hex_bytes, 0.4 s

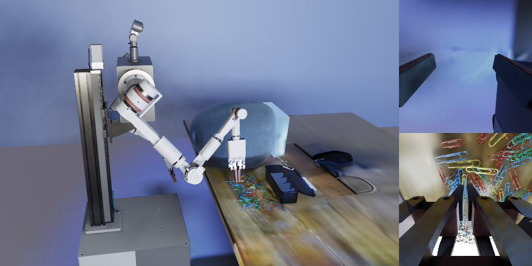R 179 841 1671, 5 98 -19, 97 -1 23, 5. L -169 1209 2398, 30 95 6, 18 0 -98, 78. Base. Camera 873, 0 34 94, 100 0 0

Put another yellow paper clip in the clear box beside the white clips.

8037F783780580C84EF3B800800800800800800000800800800
